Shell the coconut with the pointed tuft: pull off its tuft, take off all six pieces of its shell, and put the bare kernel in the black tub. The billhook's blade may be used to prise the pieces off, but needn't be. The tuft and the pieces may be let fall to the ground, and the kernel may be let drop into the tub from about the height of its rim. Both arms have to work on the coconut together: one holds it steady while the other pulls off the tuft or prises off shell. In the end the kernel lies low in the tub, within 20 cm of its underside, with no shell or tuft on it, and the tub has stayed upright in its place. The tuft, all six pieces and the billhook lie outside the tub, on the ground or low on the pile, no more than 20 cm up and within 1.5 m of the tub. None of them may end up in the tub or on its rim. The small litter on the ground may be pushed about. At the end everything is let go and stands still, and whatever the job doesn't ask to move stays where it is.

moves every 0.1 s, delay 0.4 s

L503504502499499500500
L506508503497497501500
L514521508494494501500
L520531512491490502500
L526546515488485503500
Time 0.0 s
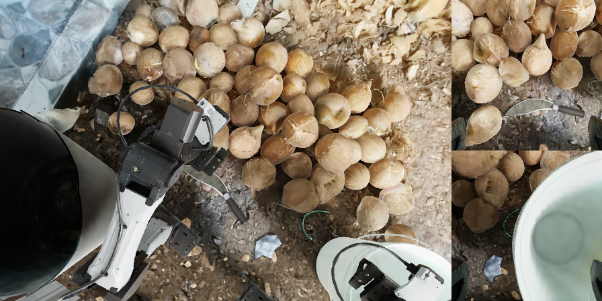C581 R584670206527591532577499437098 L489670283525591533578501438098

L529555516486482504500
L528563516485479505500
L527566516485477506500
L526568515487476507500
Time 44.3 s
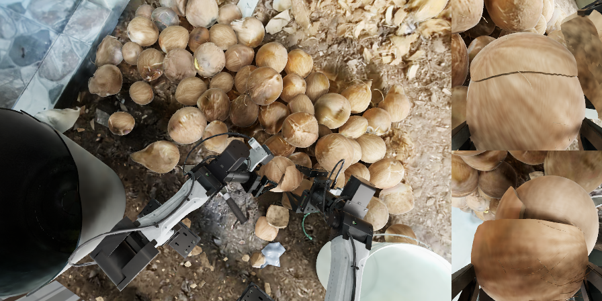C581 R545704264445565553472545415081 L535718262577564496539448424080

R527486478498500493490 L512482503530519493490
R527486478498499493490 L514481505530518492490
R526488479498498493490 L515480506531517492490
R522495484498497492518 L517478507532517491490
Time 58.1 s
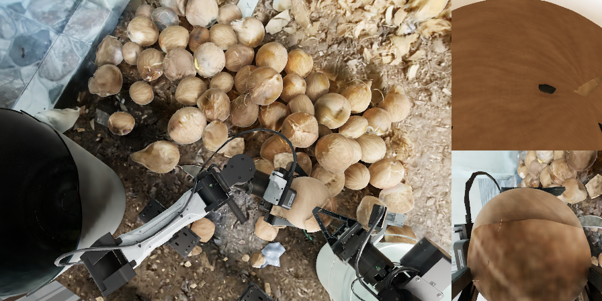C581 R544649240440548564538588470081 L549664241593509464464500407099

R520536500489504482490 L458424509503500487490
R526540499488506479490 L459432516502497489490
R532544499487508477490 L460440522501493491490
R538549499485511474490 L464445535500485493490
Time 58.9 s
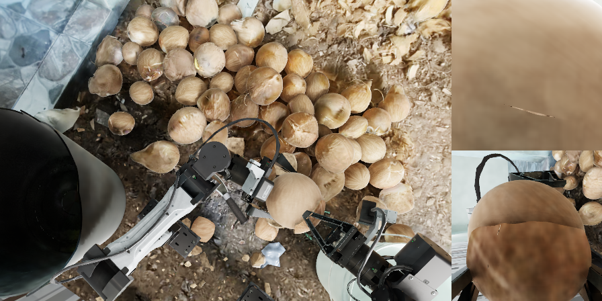C581 R535640239427531561527595484081 L538654244589503454454507411095

R522532500487508489490 L499477490507500493500
R517528500488506491490 L497475490508500492500
R515525500488506493490 L496473490509501492500
R514522500489506493490 L495470491509501491500
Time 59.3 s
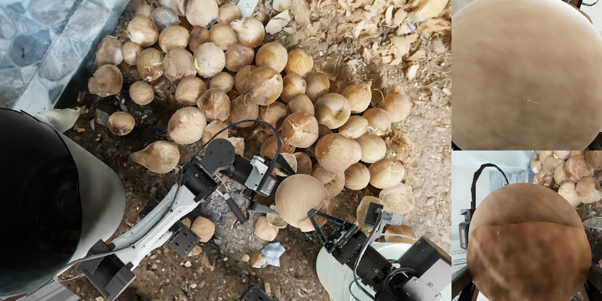C581 R541646240436543564539590479081 L539660245589506456456497410088

R512519500491505494490 L494467491511502489500
R511516500492505494490 L494466490512503488500
R510515500492505495490 L493465490512503488500
R510516500492505495490 L493466490511503489500
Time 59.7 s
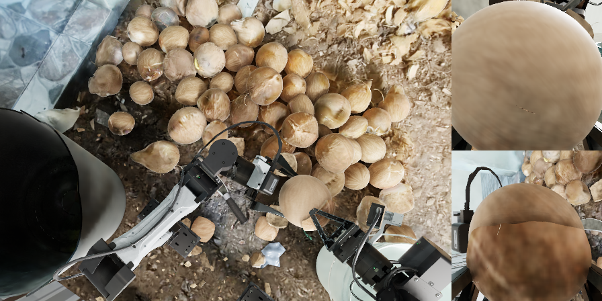C581 R543649240439547563542587476081 L540663245590508458458492410088

R510517500491505495490 L494469490510503490500
R510518500491505495490 L493471490510503491500
R510518500491504495490 L493472490509503492500
R510519501490504496490 L494475490508503493500
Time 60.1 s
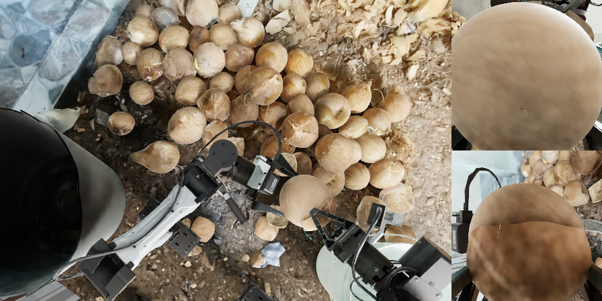C581 R543649240439547564543587477081 L540662245591507458458494409088

R507517503492503497490 L495486487505506496500
R497497504 L501517495495504506500
R482469501512496504490 L515544517486498514500
R475458501517494507490 L517543522485495514500
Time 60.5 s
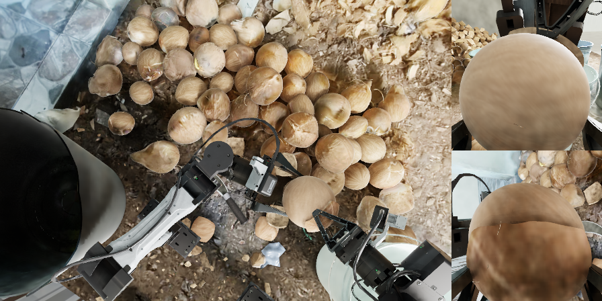C581 R546652239444553564545584470081 L539654245592503460460506408088

R476458502517494507490 L512531517489495510500
R479462502516494507490 L507517511493495506500
R482471503513494508490 L504507507496496503500
R486481504509495508490 L503504505497497502500
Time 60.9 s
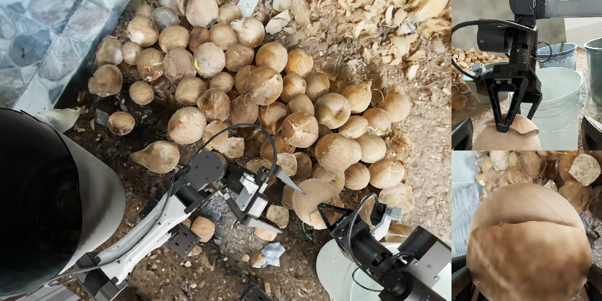C581 R552665240453568556549573452081 L536648239588501452452517414087

R489489504506496508490 L502503503
R492492503504497506490 L501502502
R494494502503497505490
R496497502502498504490
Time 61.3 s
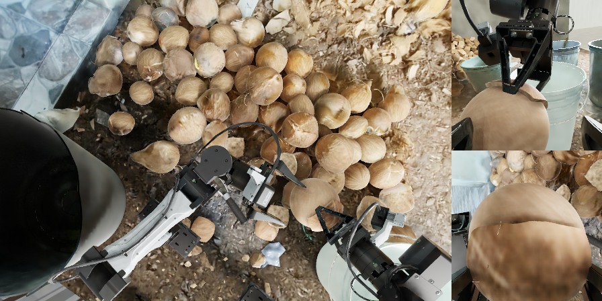C581 R548657239451562561549578461081 L539653242589503455455508411087

R497497502502499503490
R497498501501499503490
R497498501501499503490
R498498501501499502490
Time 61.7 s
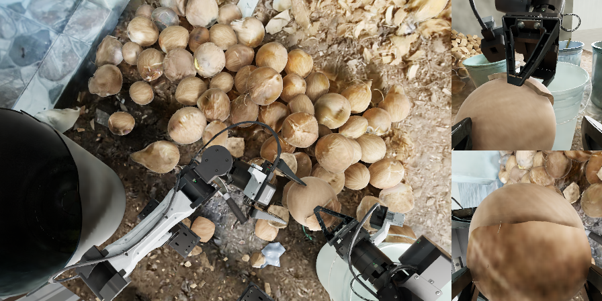C581 R547655239448559562548580464081 L539654242590503456456507410087

R498499501
R498499501 L499500498
R498499501 L499500498
L499500498
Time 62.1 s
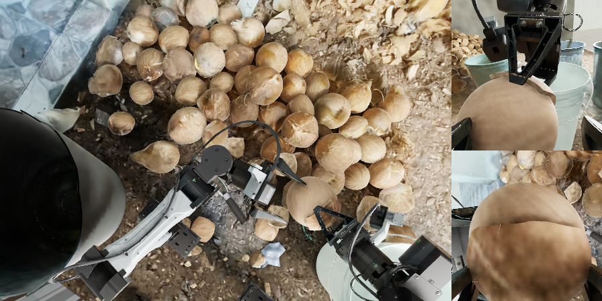C581 R547655240448558562547581464081 L539654243590503457457507410087

L499500498
hold
hold
R500500501 L495498502500501500512
R500500502501499500490 L490497505499500500512
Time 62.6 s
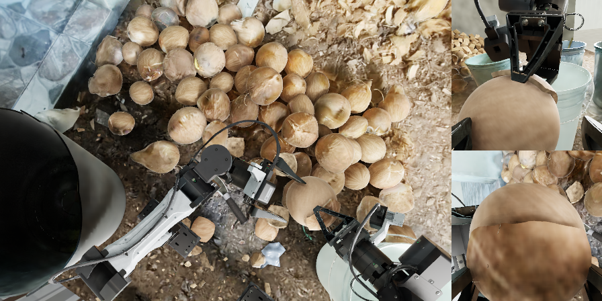C581 R547655240447558562547581465081 L539654243590503457457506410087

R503500506504498497490 L487494508498499499506
R507502510505499492490 L485491511497497499500
R513505516507499487490 L484488510495496499500
R516508520509499484490 L484485509494496500500
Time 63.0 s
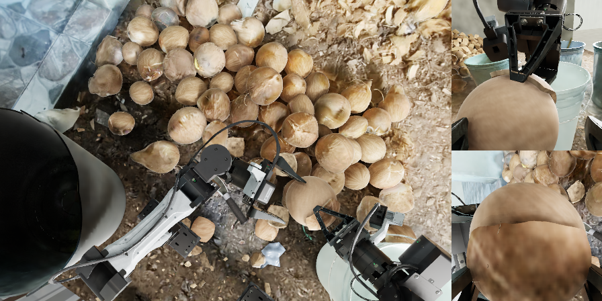C581 R546654240446556562546582466081 L538654243590503456456506410095

R518509525511499481490 L487483508493496500500
R519511528512499479490 L490480508493495499500
R519510532514500476490 L492477507492494498500
R520509535516501475490 L492476507491493498500
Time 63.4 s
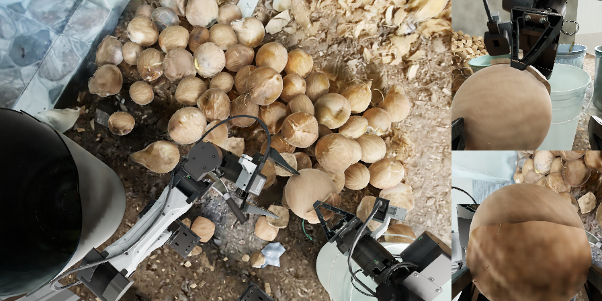C581 R546650244445550567551584479081 L535652247591501459459504409098

R520505537518503473490 L491473510490491497500
R520501538520504472490 L491470512489490496500
R518495537522506471490 L492467513488490495500
R518491537524508471490 L492466512487490494500
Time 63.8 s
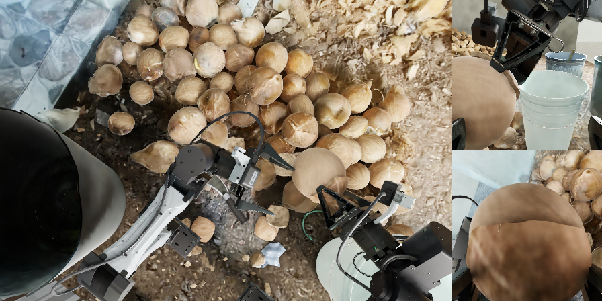C581 R548646254449541576567574505081 L532647249592499460460497408098

R516486534527511472490 L491463511488490493500
R515482532529513473490 L490460510488490492500
R513479527530515476490 L490457509489490490500
R511475524532517479490 L490454508490491489500
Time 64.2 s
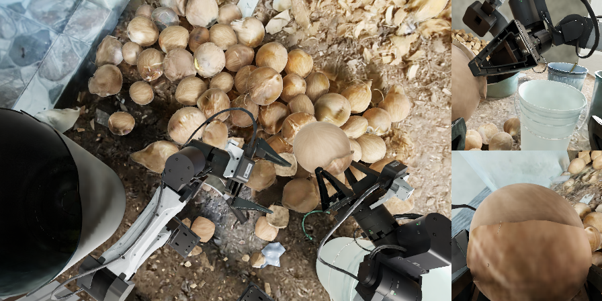C581 R547639265451525583581547534081 L530642250594494465465488407098

R510473518533519482490 L489452507490492488500
R508472514533520486490 L488452506491492488500
R509471508533521490490 L488452504491493488500
R510469504534521494490 L487452502492493488500
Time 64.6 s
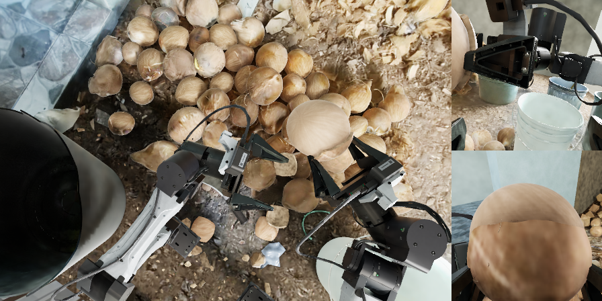C581 R542628272447501585585502553081 L528635252595487471469476408098

R512470500533522499490 L486453501493494487500
R512471497532521503490 L486454500494495487500
R515474496529521508490 L487457499494495487500
R517473495528520511490 L487459499495496488500
